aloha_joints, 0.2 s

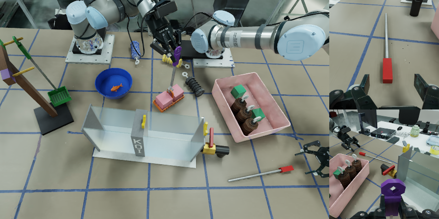R joints 128 -91 129 -184 -90 0, 373 90 314, 65 51 -56, 62 -79 0, 23. L joints -45 -149 -51 -107 49 -221, 706 640 54, 14 -78 -61, -98 -17 0, 74. Camera 874 6 796, -50 7 -87, 2 100 7
[-0.791, -2.598, -0.882, -1.875, 0.855, -3.853, 0.84, 2.241, -1.596, 2.243, -3.204, -1.578, -0.003, 0.26]

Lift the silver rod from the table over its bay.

[-0.791, -2.598, -0.882, -1.875, 0.855, -3.853, 0.84, 2.243, -1.660, 2.184, -3.083, -1.580, -0.002, 0.00]
